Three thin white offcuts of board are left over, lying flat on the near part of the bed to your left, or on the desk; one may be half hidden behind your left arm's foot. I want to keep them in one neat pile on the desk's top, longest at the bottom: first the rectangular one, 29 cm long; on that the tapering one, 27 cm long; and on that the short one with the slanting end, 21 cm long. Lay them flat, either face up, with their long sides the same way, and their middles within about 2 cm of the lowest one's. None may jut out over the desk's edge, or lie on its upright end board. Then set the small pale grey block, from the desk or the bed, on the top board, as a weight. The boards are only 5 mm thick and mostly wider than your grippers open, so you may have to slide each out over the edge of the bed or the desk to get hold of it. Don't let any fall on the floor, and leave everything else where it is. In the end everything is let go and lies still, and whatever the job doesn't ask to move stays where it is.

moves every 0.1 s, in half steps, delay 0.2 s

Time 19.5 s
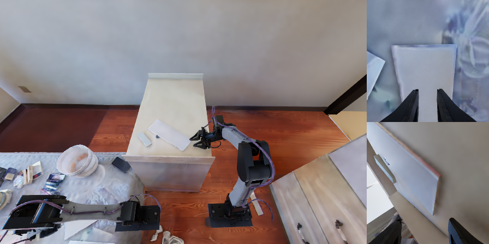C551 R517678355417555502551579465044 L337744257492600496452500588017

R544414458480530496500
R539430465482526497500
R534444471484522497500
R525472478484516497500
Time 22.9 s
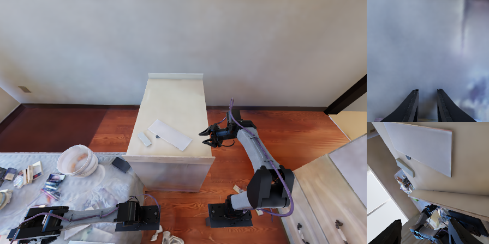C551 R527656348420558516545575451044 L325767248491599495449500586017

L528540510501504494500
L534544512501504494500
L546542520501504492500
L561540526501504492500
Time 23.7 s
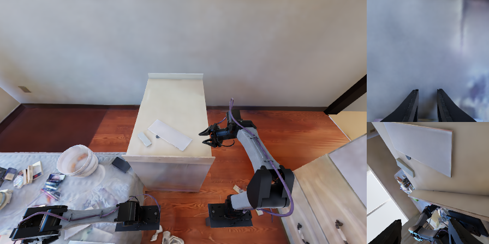C551 R527656348420558516545575451044 L326767248486599494450498586017

L579528540502504486500
L579532540502504486500
L580526543503504484500
L580522543503504484500
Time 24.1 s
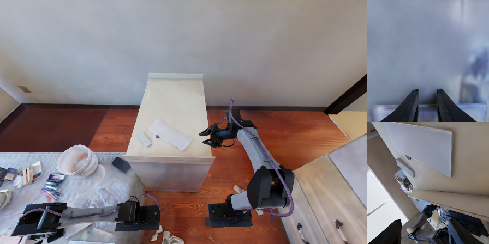C551 R527656348420558516545575451044 L331767251485599493451499587017

L584522543503504484500
L582524542504504485500
L579524540504504485500
L577522539504504486500
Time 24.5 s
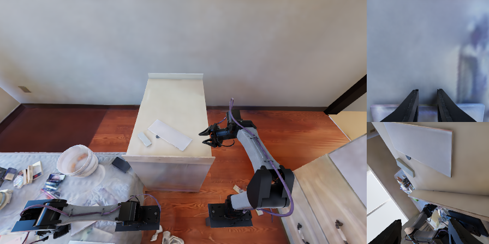C551 R527656348420558516545575451044 L337766255486599493452499588017

L580520541503504484500
L584518543503506484500
L581522539503506484500
L580518536504504486500
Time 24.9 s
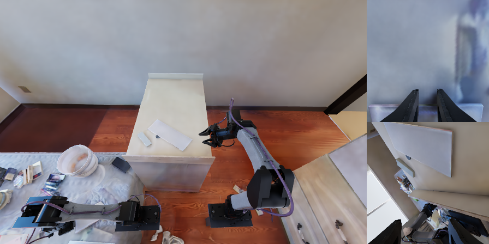C551 R527656348420558516545575451044 L342766259486599493453499588017

L576514535504504486500
L580518536504504486500
L576516537503504488500
L573514533503504488500
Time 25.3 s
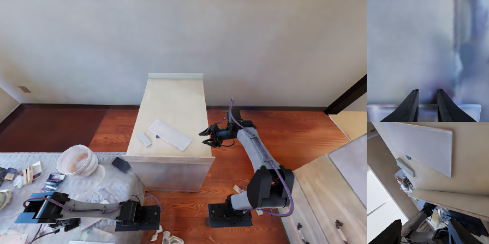C551 R527656348420558516545575451044 L348766262487599494455500589017

L563512527503502488500
L560512523503502488500
L558512523503502488500
L560512523503502488500
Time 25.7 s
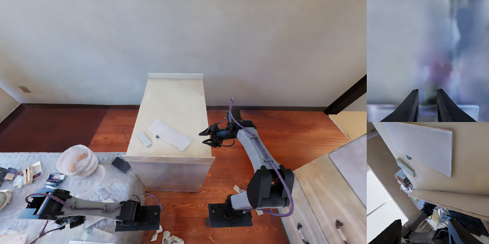C551 R527656348420558516545575451044 L354765266487599494456500590017

L554512521501502487500
L552514520501502487500
L552512520503502488500
L557510520503502488500
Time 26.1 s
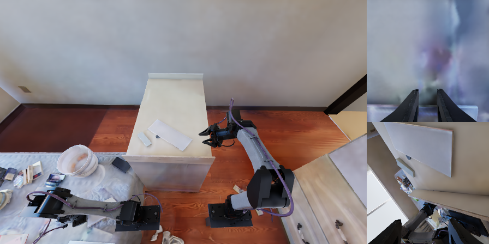C551 R527656348420558516545575451044 L356765268487599494457500590017

L560510522501502487500
L557510520501502487500
L549510517501502487500
L543508512503502488500
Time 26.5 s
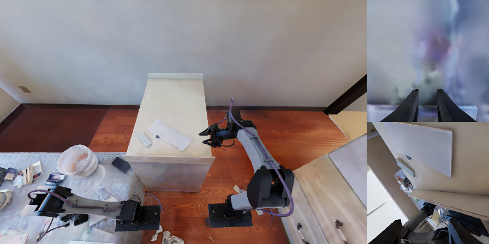C551 R527656348420558516545575451044 L359765269487599494457499590017

L542508509503502488500
L542508509503502488500
L500500500500500500500
hold
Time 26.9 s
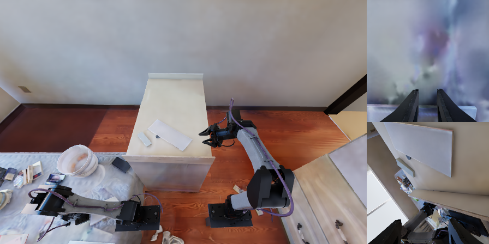C551 R527656348420558516545575451044 L359765270487599494457499590017

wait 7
L500504500499500497500
L502506501
L504510502
L512514503
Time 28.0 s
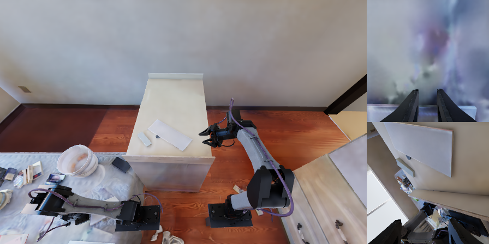C551 R527656348420558516545575451044 L359765270488599495457499590017

L517518505
L528520510
L539524515498502499500
L549522519
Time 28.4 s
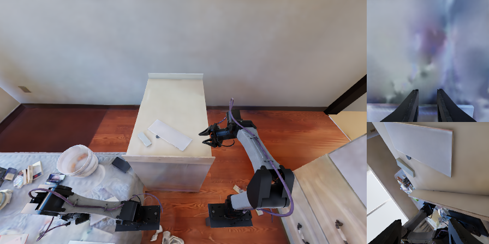C551 R527656348420558516545575451044 L359765271487599495457499590017

L559518521498506495500
L568516525502508490500
L576514526501508487500
L577512524502508486500
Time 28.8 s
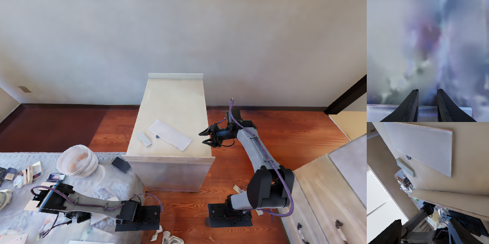C551 R527656348420558516545575451044 L360765272482598493458499591017

L577508524501508487500
L575508523501508487500
L574506521503508488500
L568504518502506490500
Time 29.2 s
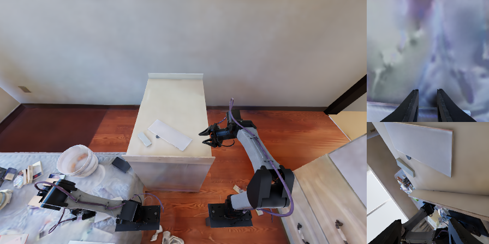C551 R527656348420558516545575451044 L366764276482598493462500593017

L566504518502506490500
L560504517501506492500
L552502516501506492500
L547502512501504492500
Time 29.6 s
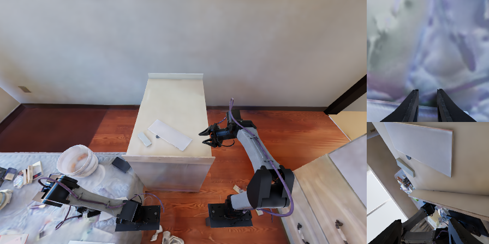C551 R527656348420558516545575451044 L373764278484599494466500594017

L540500508501504492500
L537504505501502494500
L536504507500502496500
L536504507500504496500
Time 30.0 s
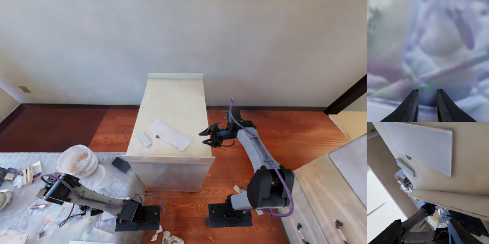C551 R527656348420558516545575451044 L377763280485599495468500595017

L541504507501504494500
L535502504501502494500
L532502501499502493500
L528502501499502493500
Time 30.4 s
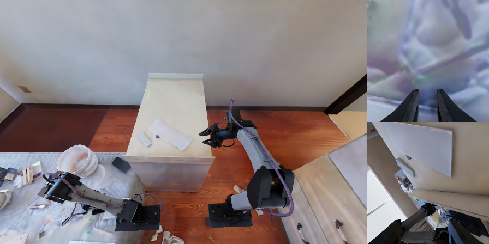C551 R527656348420558516545575451044 L379763281484599495469499595017

L526502500499500493500
L524500499499500493500
L500500500500500500500
hold
